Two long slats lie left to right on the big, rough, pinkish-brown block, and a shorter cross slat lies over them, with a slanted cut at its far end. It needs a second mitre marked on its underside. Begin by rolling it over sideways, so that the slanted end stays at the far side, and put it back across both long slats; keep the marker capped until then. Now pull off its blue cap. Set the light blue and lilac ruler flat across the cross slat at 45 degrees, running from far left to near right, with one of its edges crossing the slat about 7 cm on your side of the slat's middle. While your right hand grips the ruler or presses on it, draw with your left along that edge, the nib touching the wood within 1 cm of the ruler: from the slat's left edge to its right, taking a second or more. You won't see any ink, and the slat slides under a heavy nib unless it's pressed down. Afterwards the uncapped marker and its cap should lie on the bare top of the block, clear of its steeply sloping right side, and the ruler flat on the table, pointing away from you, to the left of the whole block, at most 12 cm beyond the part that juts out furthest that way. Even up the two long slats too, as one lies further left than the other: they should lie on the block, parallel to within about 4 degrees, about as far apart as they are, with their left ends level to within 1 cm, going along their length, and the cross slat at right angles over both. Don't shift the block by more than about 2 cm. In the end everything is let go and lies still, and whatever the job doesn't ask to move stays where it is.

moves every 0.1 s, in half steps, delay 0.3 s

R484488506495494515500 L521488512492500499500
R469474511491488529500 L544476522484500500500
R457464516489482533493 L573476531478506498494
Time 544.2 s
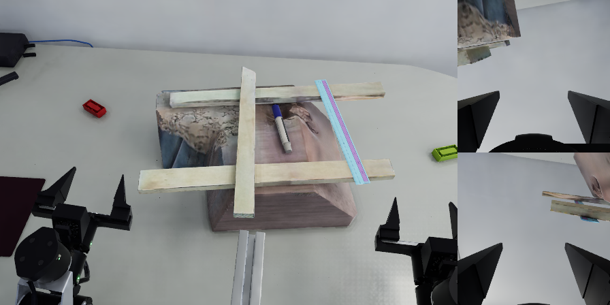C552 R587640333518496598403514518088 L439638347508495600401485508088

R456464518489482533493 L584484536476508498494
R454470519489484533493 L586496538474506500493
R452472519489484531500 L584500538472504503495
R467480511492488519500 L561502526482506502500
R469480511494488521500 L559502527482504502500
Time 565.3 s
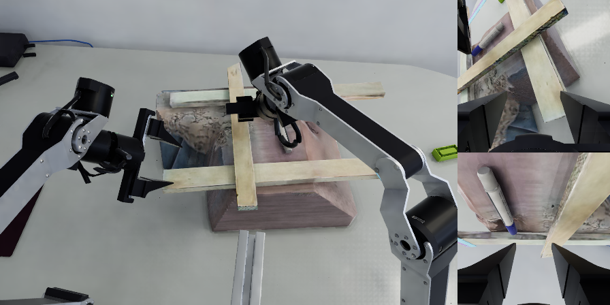C552 R520640389494577563401501489050 L474640353567568530476558423066

R532506541 L492490505534512499500
R521502530 L494496503522506500500
R512504519 L492494503524506502495
R505506514502498502500 L492490505534512503495
R507512513 L492488505536512503494
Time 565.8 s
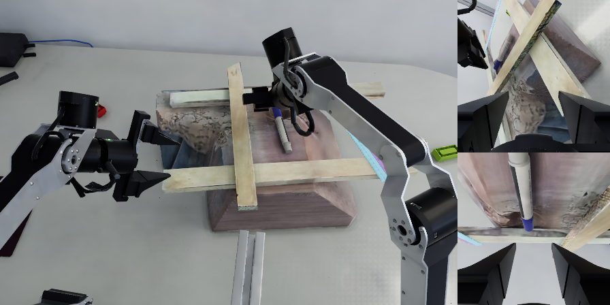C552 R527642397493577564401501488050 L473637354571558539469577444064

R511520511 L492492505532510503500
R509520507 L494496503522506502500
R506514503 L492494503524506504500
R504506502 L492490505535510505500
R504504502 L492490505539510504500
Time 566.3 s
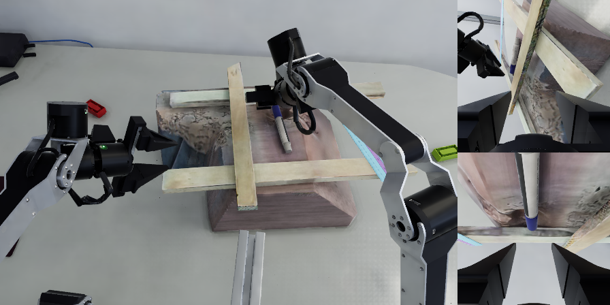C552 R528643400492575565401500488050 L473635355575548546463588470057

R504502502 L492492505537508507500
R504502502 L492492503537508507494
R504502502 L492490505539508506494
L494496503522504504500
L496502500506500501500
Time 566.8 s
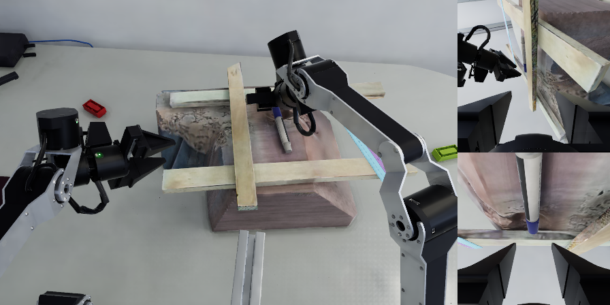C552 R528645400492576565401500488050 L472632356578535552457590504054

hold
L496498502
L496498502
L496498502
hold
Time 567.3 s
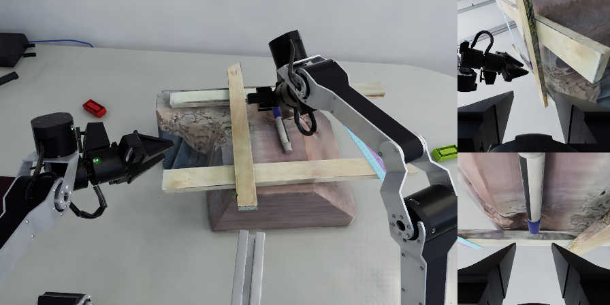C552 R528645400492576565401500488050 L471631356578531554455588513051

hold
hold
L498496502516504504500
L496492504531508507500
L494492503535508509495
L494494503535506509495
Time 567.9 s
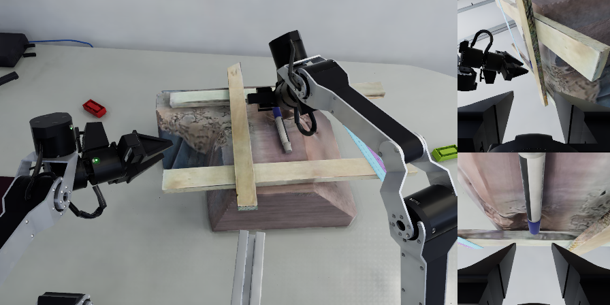C552 R528645400492576565401500488050 L471630356578530555454587519051

L494494503537506509495
L494494503537506509500
L494496503535506511500
L494496503535506511500
L494496505535504511500
